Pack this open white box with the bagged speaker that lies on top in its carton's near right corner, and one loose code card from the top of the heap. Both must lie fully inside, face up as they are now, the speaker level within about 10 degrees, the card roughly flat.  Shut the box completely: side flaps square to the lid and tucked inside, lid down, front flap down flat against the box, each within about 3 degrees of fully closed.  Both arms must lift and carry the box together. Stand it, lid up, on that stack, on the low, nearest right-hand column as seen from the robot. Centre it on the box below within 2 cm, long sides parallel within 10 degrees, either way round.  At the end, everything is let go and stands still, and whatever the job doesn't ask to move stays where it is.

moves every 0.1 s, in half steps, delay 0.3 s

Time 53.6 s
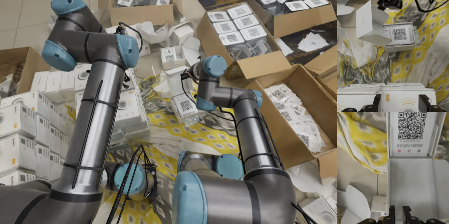C562 R518680398480583553406500466010 L453643367525597506524500403056

R435492609416498468500
R438508629412498468500
R444526629414498468500
R448542625416500468500
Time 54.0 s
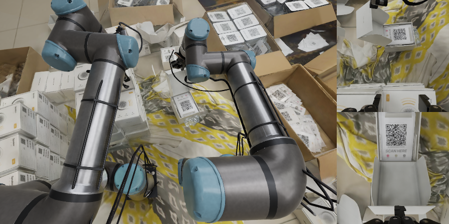C562 R510671402489595528406499466000 L453643367525597506524500403056

R457572602427500471500
R466598582435500475500
R475614559445500479500
R480620545451500482500
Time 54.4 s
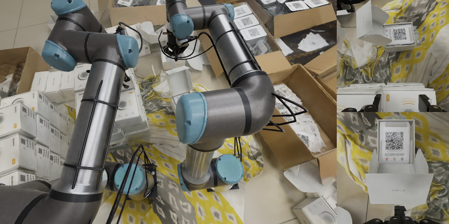C562 R503673417502600492406500466000 L453643367525597506524500403056

R485600531463500486500
R489580521471500489500
R493552512482500493500
R496532506490500496500
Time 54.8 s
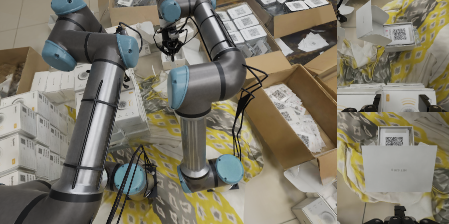C562 R499688426512593466406500466000 L453643367525597506524500403056

R496518502
R498508500
R498504500
hold
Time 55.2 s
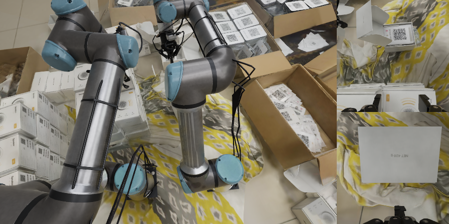C562 R499693428515590459406500466000 L453643367525597506524500403056

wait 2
R500502496
R500504492
R503512482
R507520474
R510524461
R514530453
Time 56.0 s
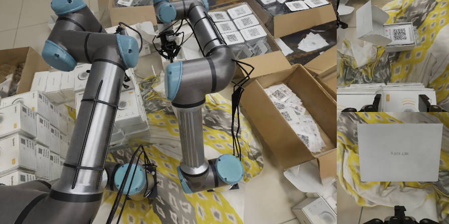C562 R499695428515590459406500466000 L453643367525597506524500403056

R518514447
R521498443
R525476435
R527460429
